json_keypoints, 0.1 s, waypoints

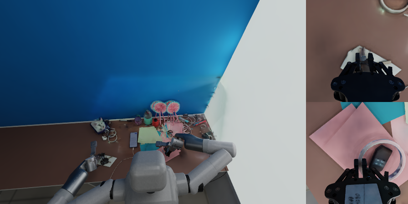R 287 -147 57, 8 25 -96, 96 -29 0, 7. L 300 424 94, 55 14 -82, 24 -97 -1, 17. Camera -114 -8 1189, 67 -4 -74, -7 -100 -1
{"right": {"points": [278.0, -177.3, 172.6, 274.5, -143.2, 56.8, 300.1, -151.0, 56.8]}, "left": {"points": [233.9, 406.6, 192.5, 304.7, 405.9, 93.9, 295.9, 441.4, 94.1]}}

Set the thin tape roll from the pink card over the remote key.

{"right": {"points": [279.7, -185.4, 158.6, 279.2, -152.3, 42.8, 298.3, -158.1, 42.8]}, "left": {"points": [234.3, 406.6, 193.0, 305.1, 406.0, 94.4, 296.3, 440.5, 94.4]}}
